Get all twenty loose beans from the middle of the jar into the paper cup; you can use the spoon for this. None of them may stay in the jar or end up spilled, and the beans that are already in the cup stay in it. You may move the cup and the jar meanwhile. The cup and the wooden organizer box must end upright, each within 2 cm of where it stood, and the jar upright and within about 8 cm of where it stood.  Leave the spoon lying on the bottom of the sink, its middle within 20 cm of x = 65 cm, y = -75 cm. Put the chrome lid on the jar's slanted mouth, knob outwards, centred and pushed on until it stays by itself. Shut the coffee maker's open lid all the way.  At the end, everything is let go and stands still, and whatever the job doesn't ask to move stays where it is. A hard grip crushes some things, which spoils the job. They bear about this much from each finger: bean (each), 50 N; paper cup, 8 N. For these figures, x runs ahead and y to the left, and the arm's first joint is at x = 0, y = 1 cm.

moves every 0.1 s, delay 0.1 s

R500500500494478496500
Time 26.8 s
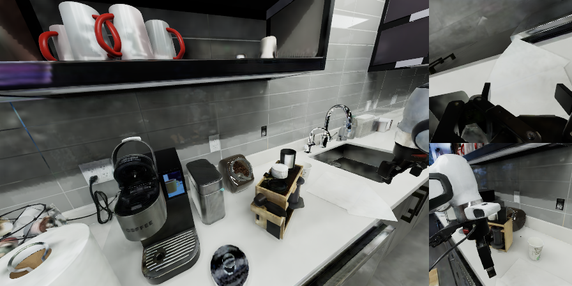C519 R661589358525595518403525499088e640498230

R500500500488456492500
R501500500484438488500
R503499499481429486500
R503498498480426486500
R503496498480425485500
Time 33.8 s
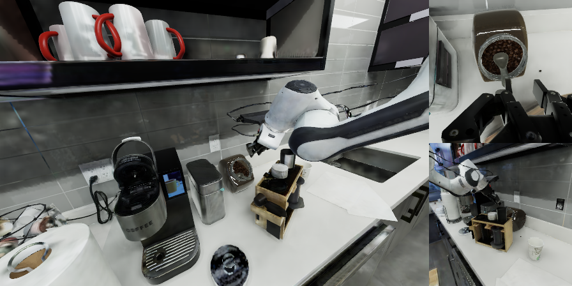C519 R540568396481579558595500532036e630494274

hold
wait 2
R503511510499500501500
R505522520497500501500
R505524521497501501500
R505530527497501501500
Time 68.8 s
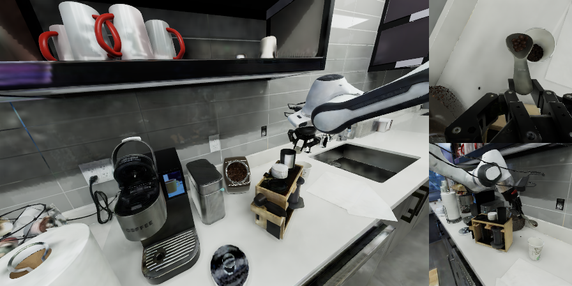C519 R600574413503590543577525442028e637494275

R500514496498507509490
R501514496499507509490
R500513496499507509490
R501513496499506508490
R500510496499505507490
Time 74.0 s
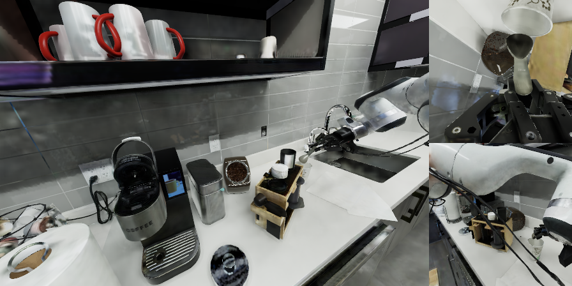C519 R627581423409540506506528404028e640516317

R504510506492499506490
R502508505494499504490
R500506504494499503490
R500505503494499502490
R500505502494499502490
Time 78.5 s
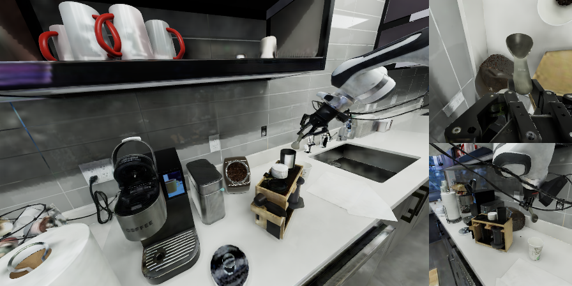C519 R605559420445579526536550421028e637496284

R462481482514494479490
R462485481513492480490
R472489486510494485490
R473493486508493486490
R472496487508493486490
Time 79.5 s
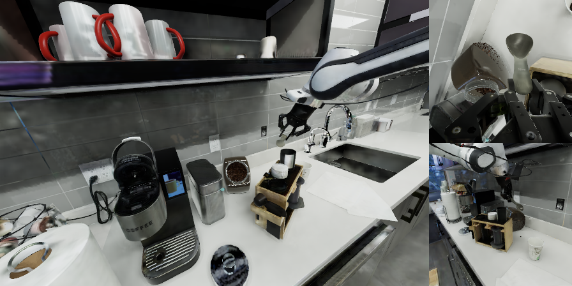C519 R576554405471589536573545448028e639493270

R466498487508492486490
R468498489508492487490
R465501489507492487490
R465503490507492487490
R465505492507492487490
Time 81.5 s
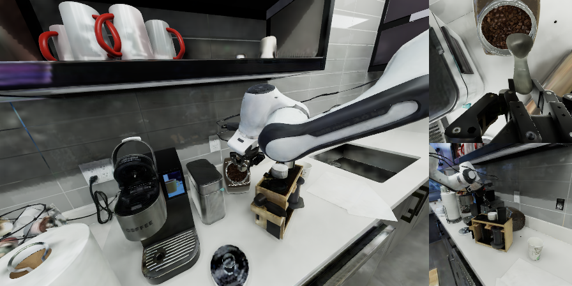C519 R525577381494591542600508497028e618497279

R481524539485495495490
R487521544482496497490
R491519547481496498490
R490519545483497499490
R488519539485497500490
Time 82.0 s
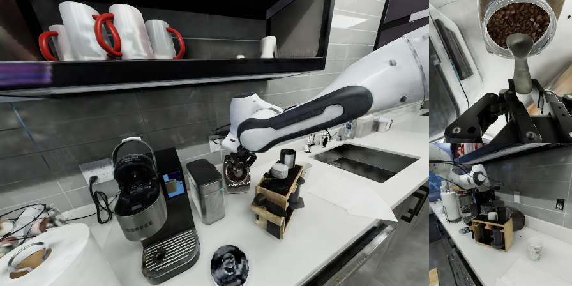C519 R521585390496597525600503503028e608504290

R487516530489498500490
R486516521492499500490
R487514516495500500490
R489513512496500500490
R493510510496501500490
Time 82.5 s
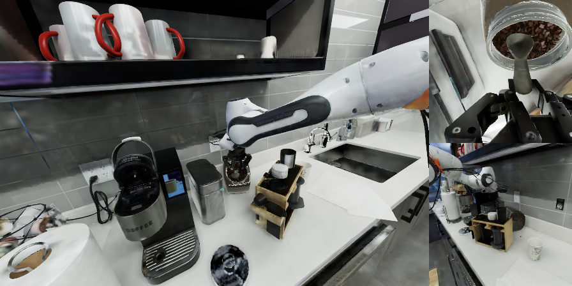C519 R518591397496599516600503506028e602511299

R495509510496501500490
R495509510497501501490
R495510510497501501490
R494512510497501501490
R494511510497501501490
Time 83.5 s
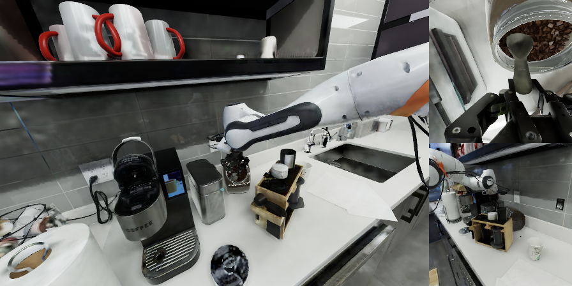C519 R516595397497599515600502506028e600514301

R498503509
R498501507
R498499504
R498497501
R499497499
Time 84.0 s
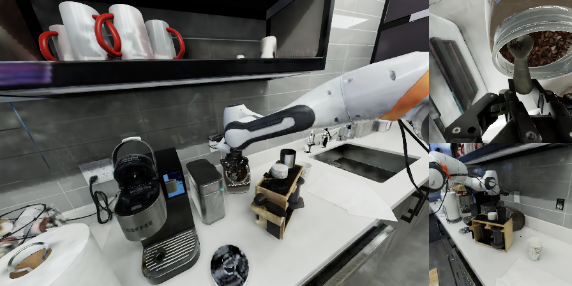C519 R515596400496599513600504505028e599517304

R500497498
R501499498
R502500498
R502500498
R502500498
R502500498
R502500498
R502500498
R502500498
R502500498
R502500498
R502500499
R502499499
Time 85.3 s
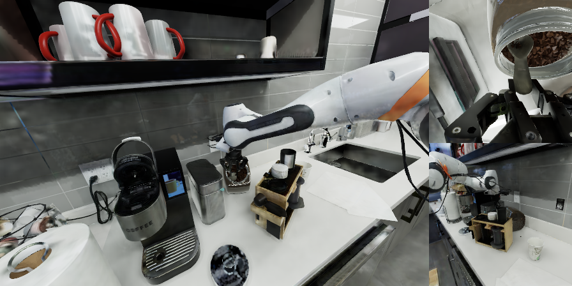C519 R515596400496599513600504505028e599517304

R501499499
R501498499
hold
hold
hold
hold
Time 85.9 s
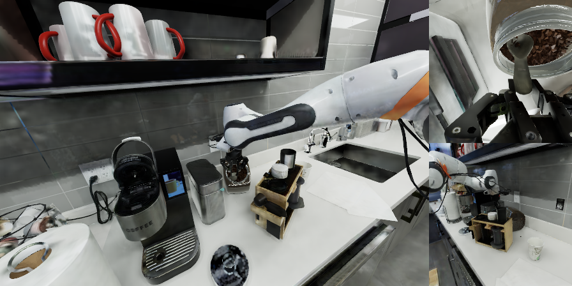C519 R515595399496599513600503505028e599516303

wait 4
R500505503
R500509504501500500490
R500508507
R499507509
R498504512
R497504515
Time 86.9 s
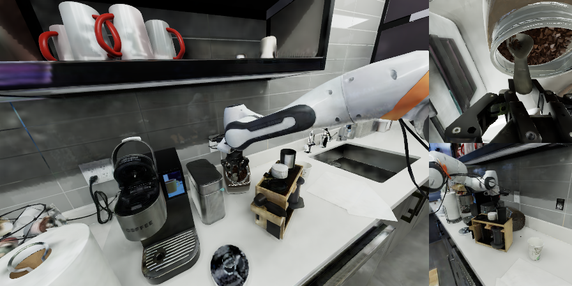C519 R516597399497599512600503505028e599516303

R496504517
R495503519
R494504521502499501490
R494504522
R494505521504499501490
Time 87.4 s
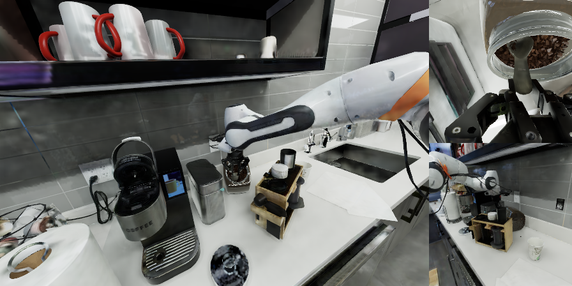C519 R517597401497599513600503505028e599517304

R494506521505499501490
R495506521507500501490
R496507520507500500490
R498507519508500500490
R498508517508500499490
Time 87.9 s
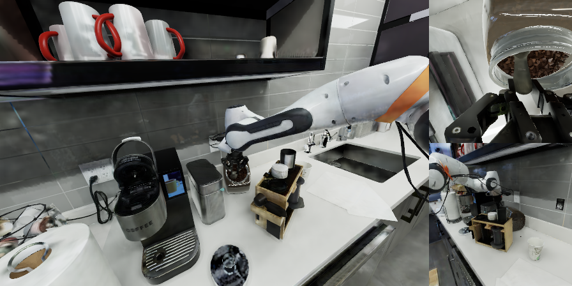C519 R516597405495598517600504506028e599518305

R498507516508500499490
R499507515508501499490
R498506514509501500490
R499505514509502500490
R500504511508502500490
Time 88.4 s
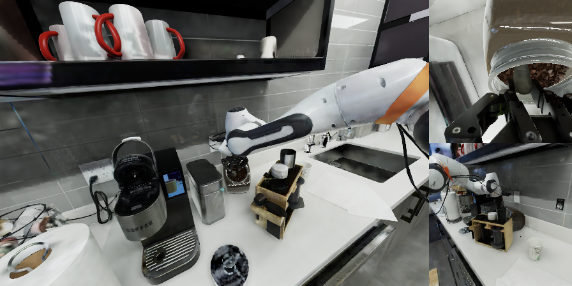C519 R516599409494597524600504508028e599517304

R500502508508502499490
R500496504509502500490
R500492501510502500490
R505484493510502500490
R510477488509502500490
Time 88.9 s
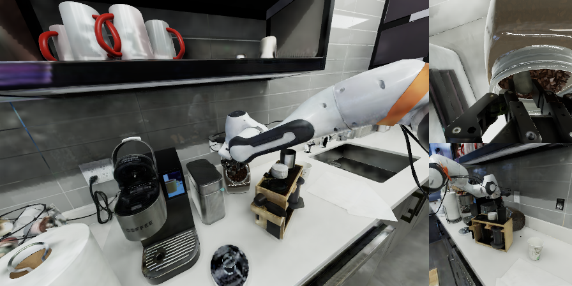C519 R516600411494594533600503508028e599516302

R511477474510506500490
R510479463511509500490
R507486466509508500490
R505490461510507500490
R505491460512508500490
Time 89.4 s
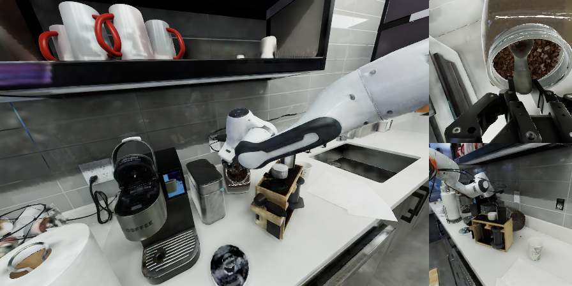C519 R517593402498591542600502502028e603508294

R505492470510507501490
R503490468512505501490
R503488470513503501490
R503487472513502501490
R501489479510501502490
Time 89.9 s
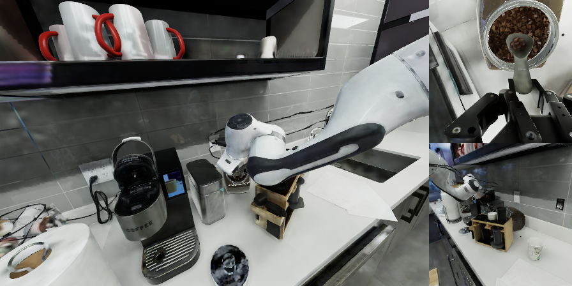C519 R519591389502585553600500496028e607503285

R501489483509501502490
R500488488509501502490
R500489490509501502490
R498489491508501502490
R498489492508500502490
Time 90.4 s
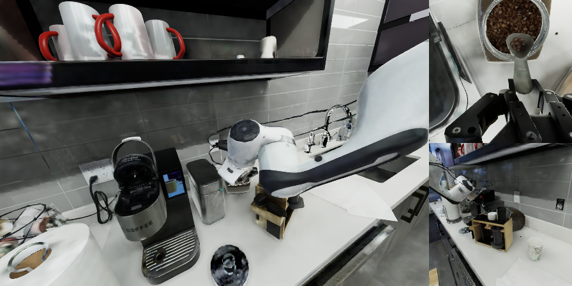C519 R520590381502580560600500495028e611500280

R498489494507500501490
R498489494507501501490
R498489495507501501490
R498489496506501501490
R498490499505501501490
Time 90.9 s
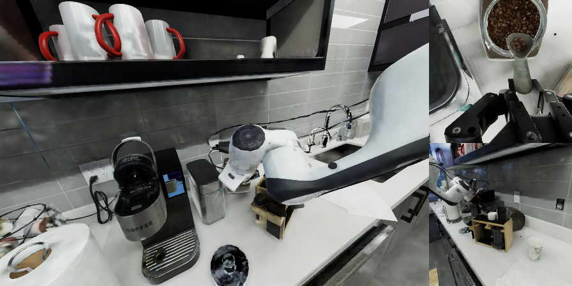C519 R519589377502577564600501496028e613498278

R499490502505501501490
R499490504504501501490
R498490504504501501490
R498490504504501501490
R498491504503501501490
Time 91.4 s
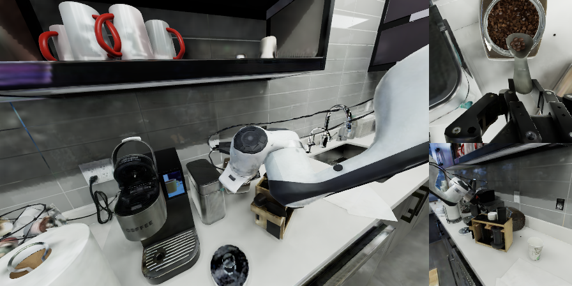C519 R520588377501576565600501496028e614498278

R498494502
R498497501
R498498501
hold
hold
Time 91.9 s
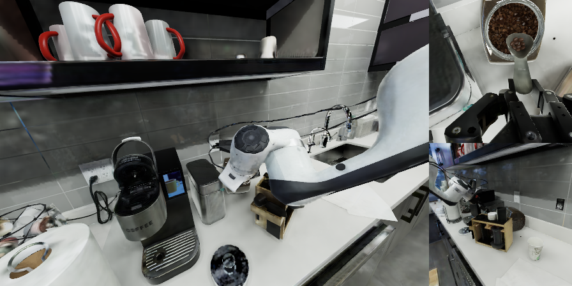C519 R519587377501574567600503496028e614498277

hold
hold
hold
R499501501
R499502501
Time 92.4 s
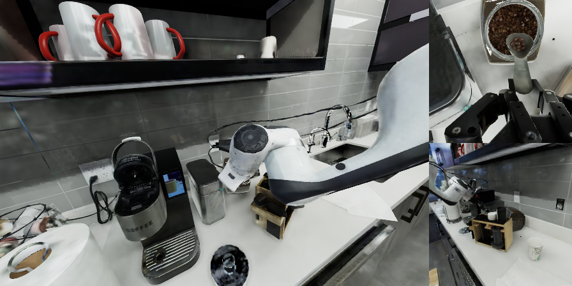C519 R519586377501574567600502495028e614498277

R499502501
R499502501
R499502501
R499502501
R499502501
R499501501
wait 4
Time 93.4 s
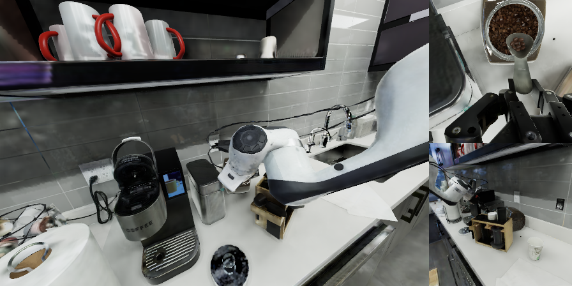C519 R519586377501574567600502495028e614498277

hold
R509481506
R518462512500501500490
R527445517
R534435517498501501490
R543437517497501501490
R549442518497501502490
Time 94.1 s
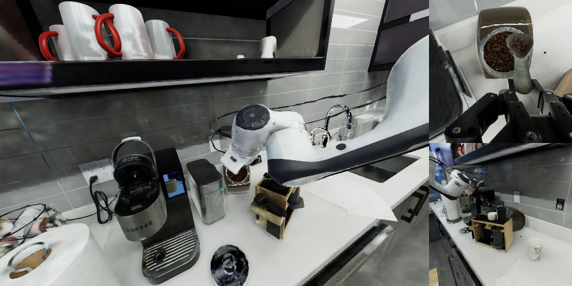C519 R524572384503573568600503493028e618497276

R550458518497501502490
R549471517496500502490
R547481515496500501490
R546490514496500502490
R546494513496500502490
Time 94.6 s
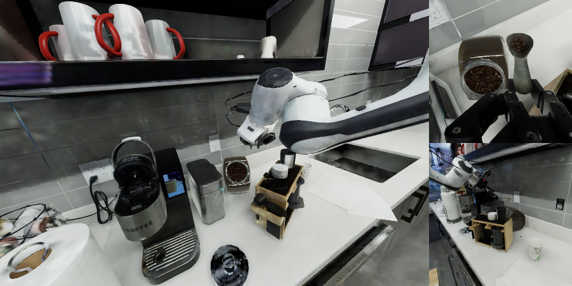C519 R541556394504574567599504489028e628494273

R546497513496500503490
R533499506497499503490
R532500506497498504490
R533501507497498505490
R538501511497498505490
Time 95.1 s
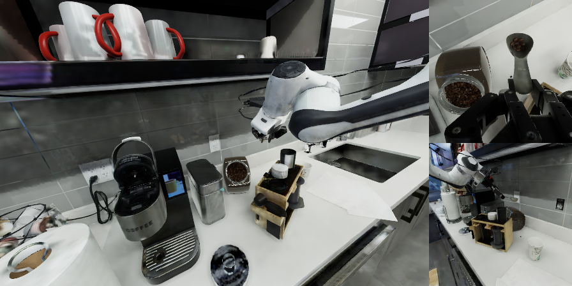C519 R555554402507575565599504485028e632494273

R531501508498498505490
R532501508498498505490
R533502508498498505490
R538501511497498505490
R530501508498497505490
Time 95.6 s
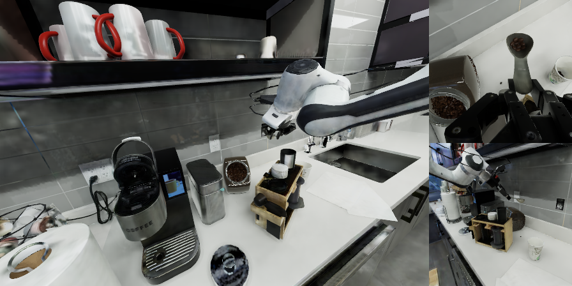C519 R568553408508576564598505482028e635494273

R531502508498498506490
R532503508498499506490
R536505510497500507490
R540510510496503509490
R542515509495506511490
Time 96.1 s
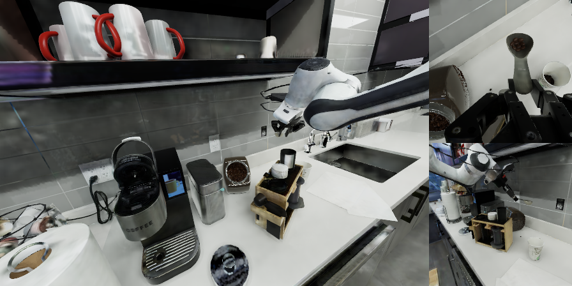C519 R582554415508579561597508478028e637494273

R535516506496506511490
R529523501495509513490
R524530497493512515490
R519536493492515517490
R516539491492518517490
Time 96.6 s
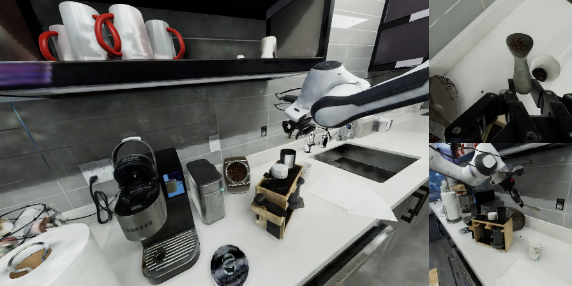C519 R595560417506584554592516464028e638494274

R512538490493518517490
R508535490494517515490
R506529492495514514490
R503520495497510511490
R503516496498508510490
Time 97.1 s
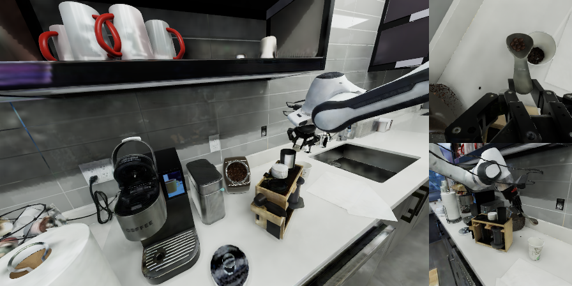C519 R600572414503590544580524444028e638494275

R503514497499507509490
R503514496499507508490
R503513497499507508490
R503513497499506508490
R503513498499506508490
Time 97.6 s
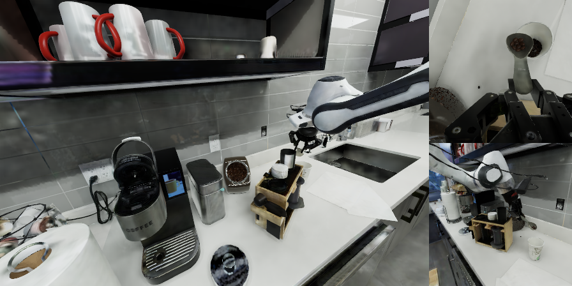C519 R601576412501592540573526437028e638494276

R503513498500506507490
R502510499500505506490
R501507499501503505490
R500505500501502505490
R500504500502501504490
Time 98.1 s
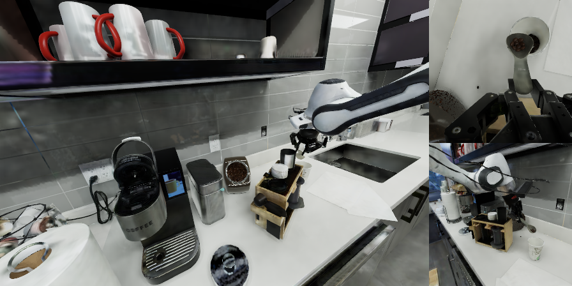C519 R602579411500593538569527433028e637494276

R500503500502501504490
R500503500502501504490
R501503499501501504490
R500502499
R500500498
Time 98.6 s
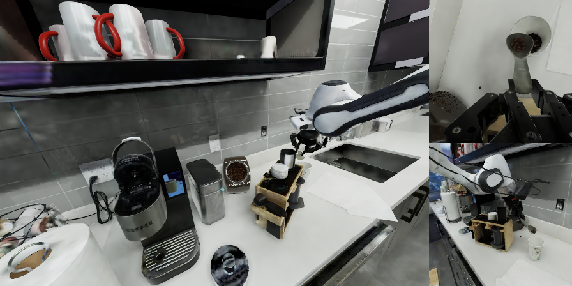C519 R602580412498592539567530432028e638494276

R499498498
R498497498
R499497498
R499498497
R499499497
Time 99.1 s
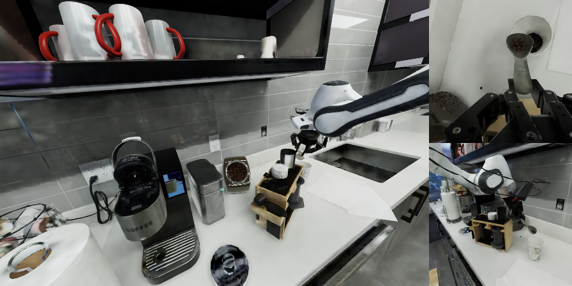C519 R602580412497592539566531432028e638494276

R499500498
R499500498
hold
hold
hold
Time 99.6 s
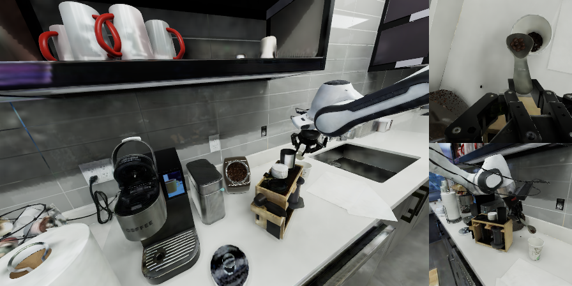C519 R602580411497592539567531433028e638494276

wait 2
R504501503496501506490
R508503505493503514490
R513504508490504519490
R516504511489504520490
R515504515489503519490
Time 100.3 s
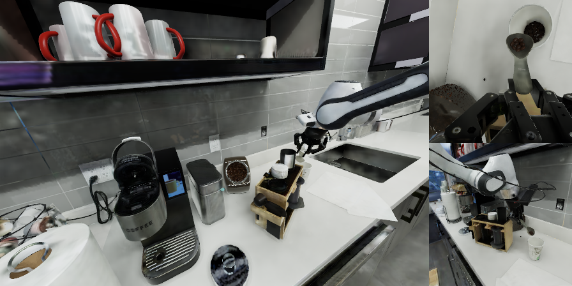C519 R604581411483593533560537429028e639494277

R513504518489503519490
R512502520489503518490
R514500521489503517490
R516499521489503517490
R518500521489503517490
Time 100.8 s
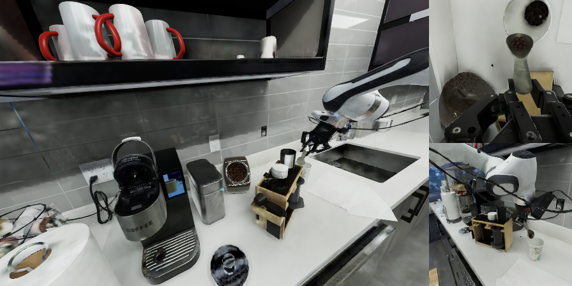C519 R609581413457587522545542421028e637496282

R519502521488503517490
R519504521488502516490
R519505521488502516490
R518507521488502516490
R518508520488502516490
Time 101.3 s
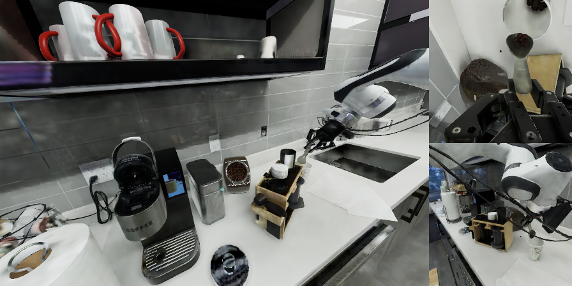C519 R615578416435575514530541414028e633500293

R518510519488501515490
R518511517488501515490
R517513516488501516490
R517514515488501516490
R517515514488501516490
